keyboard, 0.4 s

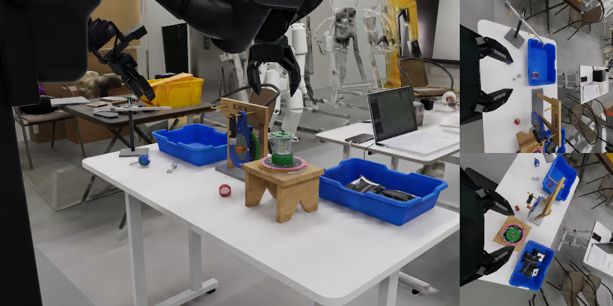R 121 215 1218, 17 92 36, 92 -2 -39, 86. L -276 273 1505, 44 83 33, 61 -1 -79, 75. Camera 540, 0 30 96, 100 1 0

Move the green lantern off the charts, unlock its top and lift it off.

R> d2 f4 s11 k9 q2 j4 x1 L> r1 s1 x1
